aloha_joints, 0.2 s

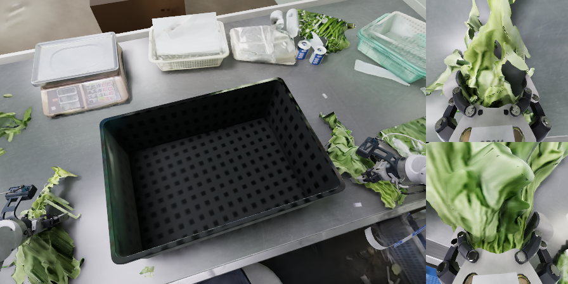R joints -48 21 27 -94 -3 -36 38, 332 -562 25, 43 19 -88, 42 -91 0, 116. L joints -4 -16 25 -80 -6 -5 -46, 488 499 21, 41 -5 -91, -14 -99 0, 115. Camera 201 31 798, 45 -14 -88, -30 -95 0
[-0.068, -0.286, 0.435, -1.401, -0.101, -0.095, -0.798, 0.91, -0.843, 0.371, 0.463, -1.642, -0.057, -0.624, 0.668, 0.92]

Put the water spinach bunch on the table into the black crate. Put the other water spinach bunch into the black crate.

[-0.068, -0.286, 0.433, -1.401, -0.102, -0.095, -0.798, 0.80, -0.844, 0.374, 0.462, -1.647, -0.056, -0.624, 0.666, 0.80]
